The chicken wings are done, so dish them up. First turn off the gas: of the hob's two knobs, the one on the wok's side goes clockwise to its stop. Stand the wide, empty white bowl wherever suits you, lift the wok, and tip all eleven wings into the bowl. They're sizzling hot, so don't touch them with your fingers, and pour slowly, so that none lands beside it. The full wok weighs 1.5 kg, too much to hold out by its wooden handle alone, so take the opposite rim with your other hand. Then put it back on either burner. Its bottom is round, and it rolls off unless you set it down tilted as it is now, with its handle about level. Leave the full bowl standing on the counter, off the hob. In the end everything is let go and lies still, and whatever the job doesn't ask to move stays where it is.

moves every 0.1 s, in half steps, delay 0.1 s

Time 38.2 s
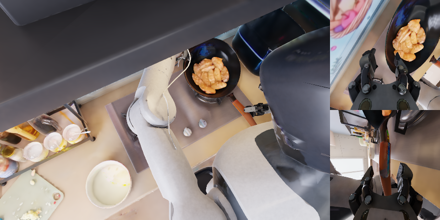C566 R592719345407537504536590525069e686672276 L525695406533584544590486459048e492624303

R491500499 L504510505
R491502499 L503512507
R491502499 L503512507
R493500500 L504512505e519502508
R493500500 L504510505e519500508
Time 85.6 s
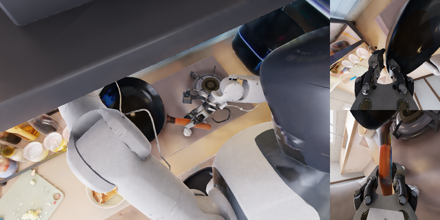C566 R523716325430557457505565576033e647682349 L434686337502598519600500490003e477588271

R499490504493502500490 L496518517491504499497e484532518
R501490506492502502490 L497518515491502499497e482534517
R501490506491500499490 L497520515489502498497
R501488506491500499490 L496520514489502498497
R496488502 L495510508
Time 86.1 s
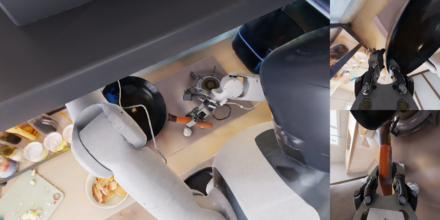C566 R525716327431556454509569571033e647682349 L435690343505599512599496489003e475595277

R496494502 L495510504
R495498504498500503490 L495514504
R497500505 L494518506496502499497e485524505
R496498502496500502490 L495516504e484524502
R496496502 L494514501
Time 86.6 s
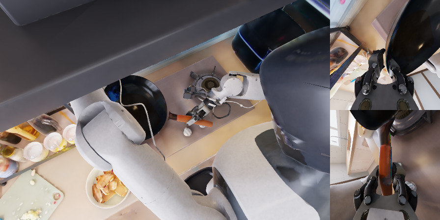C566 R526719330431556454510570571033e647682349 L436693346506599511599495488003e474600280

R496496499 L493512500
R496496499 L493512500496502502497
R496494499496500502490 L493510500
R494494498 L494508498
R494494498 L493508496494500501498
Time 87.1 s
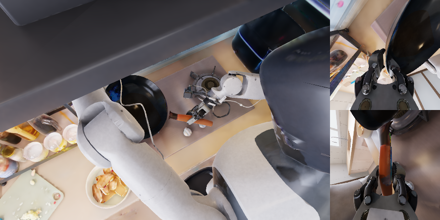C566 R526720331431556454511571570033e648682349 L436696348507599510599495488003e473604282

R494494498 L493508496e488516500
R495494497 L492508497e489514498
R493492496 L493506496
R493494496 L493506493
R493496496 L493506493
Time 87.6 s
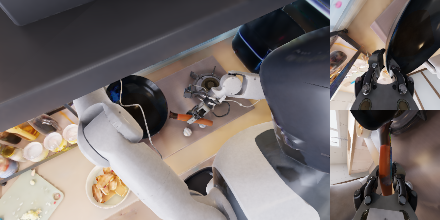C566 R527722332431556454511571570033e648683349 L436698349507599509599494488003e472606282

R493496493 L493508493
R493496493 L493510493
R492496495 L492508495
R492498495 L492508495
R492498495 L493510493
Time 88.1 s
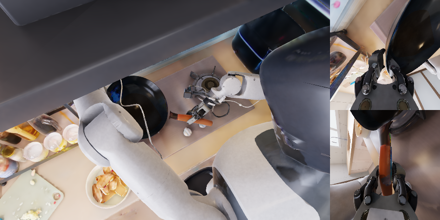C566 R526723332431556454511571570033e647683348 L436699349507599509599494488003e471607283

R493498493 L493510493
R495498492 L494508491e490508493
R497496491 L497508491e490506493
R497496491 L497508491
R497496491 L497508491
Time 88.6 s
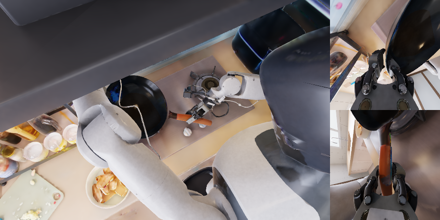C566 R526723333431555454511571570033e647683348 L436699350506599510599495488003e471608282

R497496491 L497508491
R498496492 L497508491
R498498492 L497508491
R497498493 L498506492
R499498494 L500504493
R501498496 L500504493
L499504494
L499504494
L499504494
L501504496
L501504496
L499502497
hold
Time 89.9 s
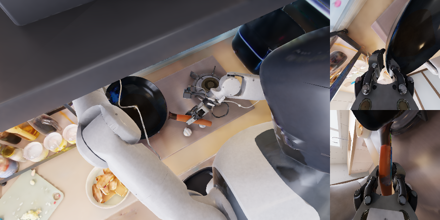C566 R526723332431555453510571569033e647683348 L435700349506599509599495488003e470608282

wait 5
R499500502500500500538 L499502497500502500540
R499500502500500500538 L499502497500502500540
R501502503498502499532 L497498501500500500537
R501504506499502497512 L496494502500500500518
R500504507 L498496503500500500506
R501504506
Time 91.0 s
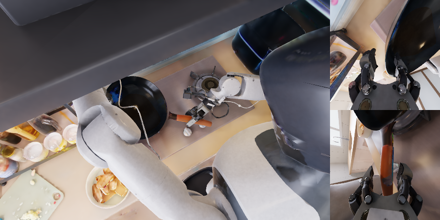C566 R526723331431554453509572569069e647683348 L435701348507599508599494487049e470608282

hold
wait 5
R508492505 L498488499
R516486513 L499476497
R521482516 L497468501
R521482516 L497468498
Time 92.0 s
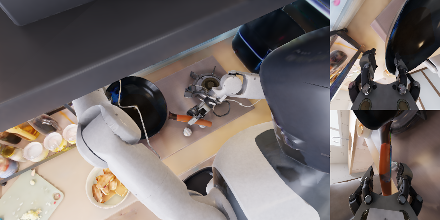C566 R528721333431555453510572569069e649682348 L435697348507600507599494487049e471607282

R521482516 L497468498
R521480516 L497468498
R521480516 L497468498
R519480515 L497468498
R519482515 L496468499
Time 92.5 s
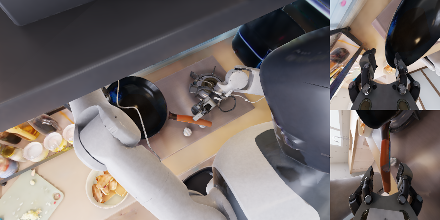C566 R533717337431555453510572569069e653679349 L435690347507600507599494487049e471604280

R521482516 L496468499
R521482516 L496468499e492490483
R521480516 L497468498e492490483
R517482514 L496470499
R516484513e513498494 L496474499
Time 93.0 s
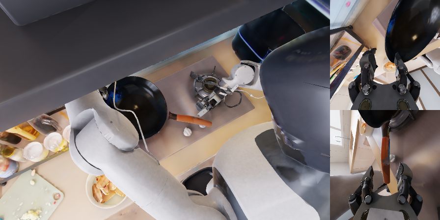C566 R538713340431555453510572569069e657676349 L435683347507600507599494487049e470602278

R508490505e506502494 L497484501
R502496501 L497494501
hold
hold
hold
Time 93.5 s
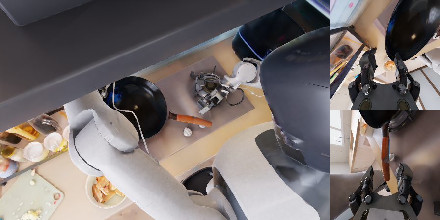C566 R539712341431555453510572569069e658676348 L434681347507600508599494487049e470601277

hold
hold
hold
hold
hold
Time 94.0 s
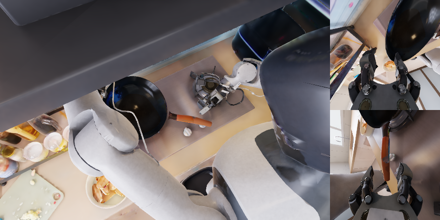C566 R539712341431555453510572569069e658676348 L434681347507599508599494487049e470601277

hold
hold
hold
hold
hold
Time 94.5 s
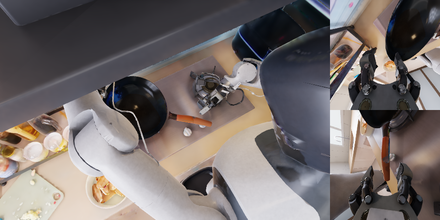C566 R539712341431555453510572569069e658676348 L434681347507599508599494487049e470601277

done
